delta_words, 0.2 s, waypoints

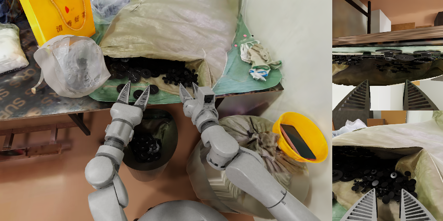R 144 562 432, -16 37 92, 99 1 16, 44. L -54 533 393, 20 13 97, -98 0 20, 64. Camera 601, 9 87 48, 100 -10 0

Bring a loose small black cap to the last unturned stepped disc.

R left 5 up 1 near 1 ccw 1 open 2 L right 5 up 3 near 1 tipaway 2 cw 1 tipleft 11 open 1
